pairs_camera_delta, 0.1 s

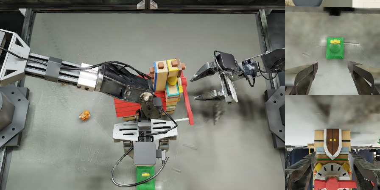R 161 -19 842, -86 30 41, 14 92 -38, 54. L 12 159 726, 3 79 62, -100 4 0, 53. Camera 839, 0 -38 -92

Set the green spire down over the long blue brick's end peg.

R: position x=+0 y=+0 z=+0 grip=+1 | L: position x=-7 y=+5 z=-1 rotation rx=-0.7 ry=-0.5 rz=+0.8 grip=+1
